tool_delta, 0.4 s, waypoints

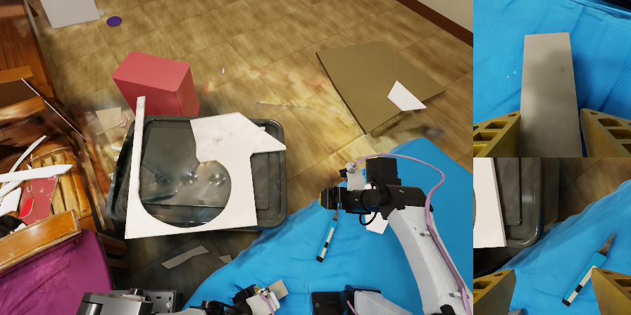R 287 712 230, -29 91 29, 95 31 -1, 66. L 66 854 -39, 62 74 26, 43 -4 -90, 47. Camera 878, -1 88 47, 100 1 0

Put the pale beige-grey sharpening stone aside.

R500500500500500500501 L499485506511505499480
